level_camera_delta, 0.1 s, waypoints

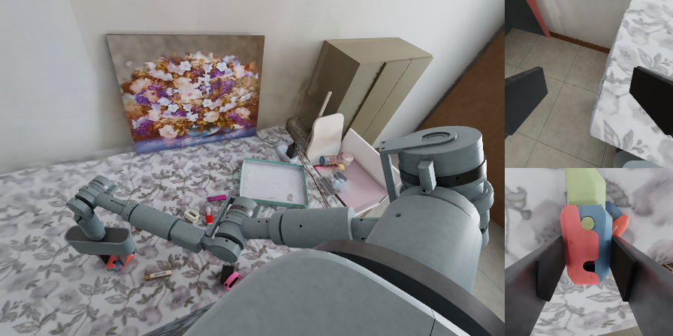R -317 825 295, 1 100 -1, 100 -1 1, 43. L -609 753 -37, -50 73 47, 68 0 73, 88. Base. Head -48 52. Camera 862, 11 74 67, 99 -15 0

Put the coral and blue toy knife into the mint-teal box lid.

R499497500500500500499 L500499501500501500499 B499500500 E500500
